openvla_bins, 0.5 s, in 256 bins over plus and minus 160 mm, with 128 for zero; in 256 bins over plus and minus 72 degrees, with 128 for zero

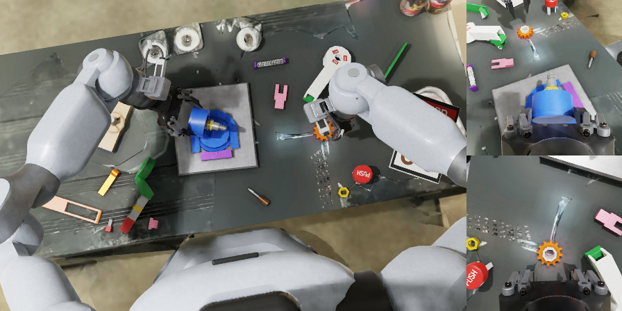R 234 -76 1455, -1 17 99, -41 -90 15, 44. L -85 -80 1409, 55 27 79, -24 96 -16, 64. Camera 1500, 0 -16 -99

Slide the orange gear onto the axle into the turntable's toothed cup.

124 133 153 128 129 127 128 128 128 128 128 128 128 63
